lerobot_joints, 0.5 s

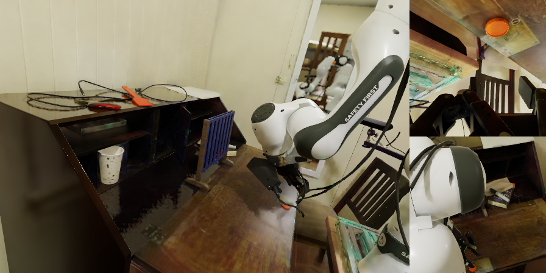R joints -44 -4 37 -156 -38 121 158, 257 -157 73, -45 -50 -74, 70 -71 5, 53. Camera 344 588 430, 33 -89 -33, -90 -39 16
{"j1.pos": -44.4, "j2.pos": -4.2, "j3.pos": 37.0, "j4.pos": -156.3, "j5.pos": -37.6, "j6.pos": 120.6, "j7.pos": 157.7, "grip.pos": 60}

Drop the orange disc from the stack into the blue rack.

{"j1.pos": -45.3, "j2.pos": 6.7, "j3.pos": 36.5, "j4.pos": -152.5, "j5.pos": -45.2, "j6.pos": 120.7, "j7.pos": 165.1, "grip.pos": 60}
